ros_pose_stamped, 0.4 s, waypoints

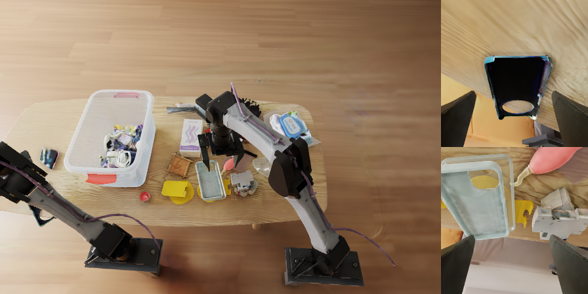R 274 25 104, -8 5 -100, 26 -96 -7, 87. L 179 696 45, 0 -2 -100, 71 -70 1, 87. Camera -137 3 865, 54 3 -84, 6 -100 0
right_pose: {position: {x: 0.2742, y: 0.0247, z: 0.1038}, orientation: {x: -0.990, y: -0.132, z: 0.038, w: 0.029}}
right_gripper: {position: 0.0867}
left_pose: {position: {x: 0.1792, y: 0.6965, z: 0.0451}, orientation: {x: 0.923, y: 0.385, z: -0.005, w: 0.007}}
left_gripper: {position: 0.0870}

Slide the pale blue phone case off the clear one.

right_pose: {position: {x: 0.2702, y: 0.0579, z: 0.1053}, orientation: {x: -0.990, y: -0.126, z: 0.020, w: 0.067}}
right_gripper: {position: 0.0870}
left_pose: {position: {x: 0.1755, y: 0.6855, z: 0.0374}, orientation: {x: 0.923, y: 0.384, z: -0.007, w: 0.010}}
